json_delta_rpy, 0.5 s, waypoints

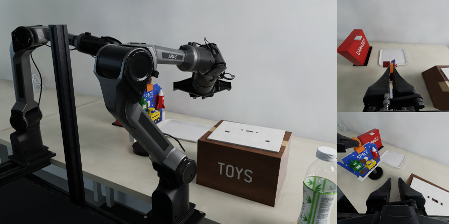R 264 -224 265, 67 47 -58, 57 -82 -1, 21. L 302 6 281, 84 2 -55, 3 -100 0, 7. Camera -507 -614 491, 79 52 -31, 55 -84 0

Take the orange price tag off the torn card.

{"right": {"position": {"x": 0.2, "y": 0.0, "z": 0.0}}, "left": {"position": {"x": 0.3, "y": 0.2, "z": 29.4}, "rotation": {"roll": -0.1, "pitch": 0.0, "yaw": 1.3}, "grip": 0.00}}
